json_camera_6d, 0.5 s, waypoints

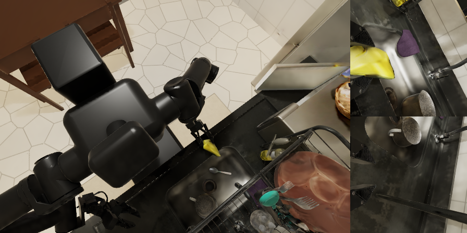R -190 496 899, 64 56 52, -51 82 -26, 36. L 206 169 1138, 57 81 8, -80 54 27, 44. Camera 1181, 0 -31 -95
{"right": {"position": [-0.190, 0.496, 0.899], "rotation": [0.573, 0.096, -0.814, -0.509, 0.820, -0.262], "gripper": 0.036}, "left": {"position": [0.206, 0.169, 1.138], "rotation": [-0.176, 0.214, -0.961, -0.799, 0.539, 0.267], "gripper": 0.044}}

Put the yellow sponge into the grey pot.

{"right": {"position": [-0.190, 0.496, 0.899], "rotation": [0.574, 0.096, -0.813, -0.508, 0.821, -0.262], "gripper": 0.036}, "left": {"position": [0.205, 0.161, 1.085], "rotation": [-0.182, 0.218, -0.959, -0.797, 0.538, 0.274], "gripper": 0.037}}
